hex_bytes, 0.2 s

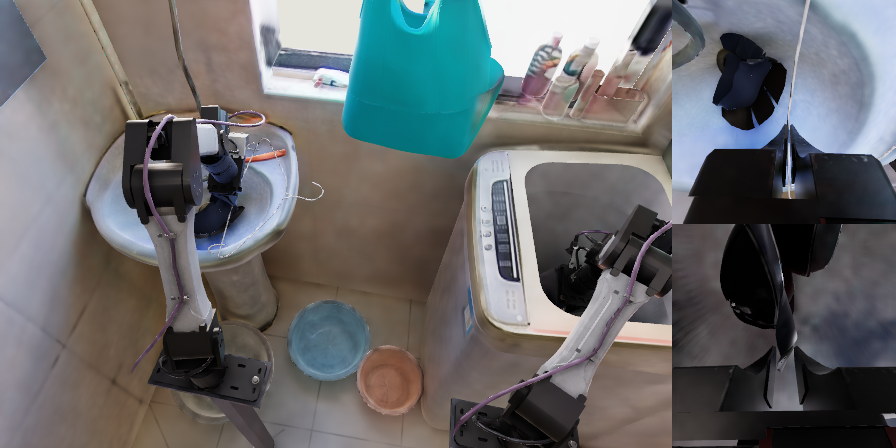R 569 1006 480, 0 98 20, 97 5 -25, 24. L -255 812 679, 5 93 36, 99 0 -12, 2. Camera 1288, 0 80 59, 100 0 0

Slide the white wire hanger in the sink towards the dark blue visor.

7FF7FB80E800800800FFF800800800800800800FFF
